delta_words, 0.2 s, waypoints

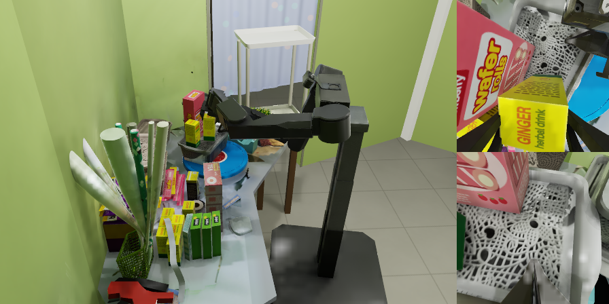R -45 1125 1846, -67 72 17, 25 0 97, 1. L -94 1008 1753, -23 93 28, 96 26 -7, 60. Camera 1295, 0 56 83, 100 0 0

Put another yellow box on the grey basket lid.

R right 3 down 7 away 1 tipright 1 open 1 L right 2 down 19 near 2 tipaway 0 close 19
